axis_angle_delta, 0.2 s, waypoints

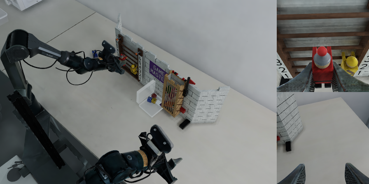R 184 -356 293, 79 -21 -57, -27 -96 -1, 53. L 427 143 155, 87 -3 -49, -3 -100 0, 21. Camera -108 -512 1010, 43 43 -79, 70 -71 -1

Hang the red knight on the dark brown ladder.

right position: 0.0 0.0 0.0; rotation: -0.47 0.02 0.88 0.7; gripper: 5.3
left position: 0.1 -0.2 -0.4; rotation: 0.33 0.75 -0.58 1.4; gripper: 0.0
